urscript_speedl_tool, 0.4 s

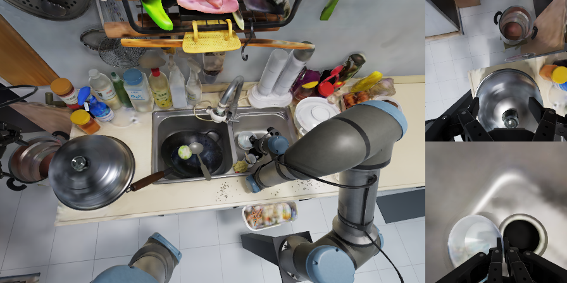R 312 990 398, -2 93 36, 73 26 -64, 6. L -502 562 163, -9 100 0, 6 0 100, 87. Camera 863, 7 92 39, 100 -8 0

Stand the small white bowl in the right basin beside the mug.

speedl(in_tool([0.002, 0.002, -0.062, 0.01, 0.00, 0.00]), a=5) # right
rq_move(82) # right
speedl(in_tool([0.000, 0.000, 0.000, 0.00, 0.00, 0.00]), a=5) # left
rq_move(0) # left
